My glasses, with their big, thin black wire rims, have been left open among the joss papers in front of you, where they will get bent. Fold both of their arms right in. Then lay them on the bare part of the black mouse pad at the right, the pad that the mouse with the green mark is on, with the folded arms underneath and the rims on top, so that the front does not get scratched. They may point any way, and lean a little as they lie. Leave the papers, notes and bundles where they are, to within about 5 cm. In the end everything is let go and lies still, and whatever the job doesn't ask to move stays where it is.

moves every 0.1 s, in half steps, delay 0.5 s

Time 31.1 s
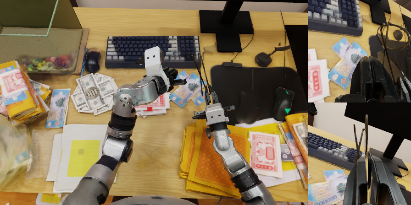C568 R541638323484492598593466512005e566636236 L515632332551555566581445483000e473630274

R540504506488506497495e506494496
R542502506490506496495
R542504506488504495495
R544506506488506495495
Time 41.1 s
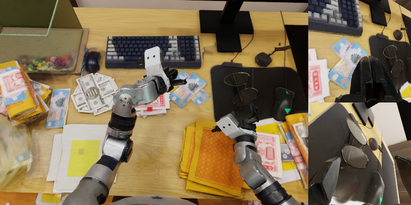C568 R570650311518526595550414514067e575623228 L515632332551555566581445483000e473630274

hold
hold
hold
hold
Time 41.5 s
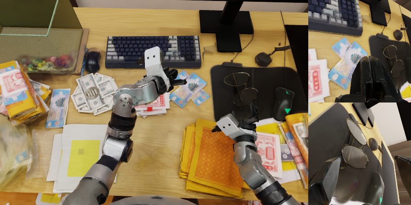C568 R570650311518526595550414514067e575623228 L515632332551555566581445483000e473630274

hold
hold
hold
hold
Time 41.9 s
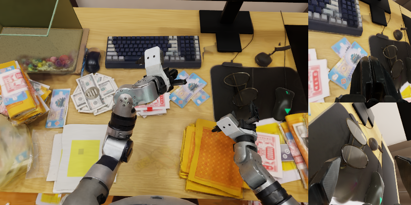C568 R570650311518526595550414514067e575623228 L515632332551555566581445483000e473630274

done
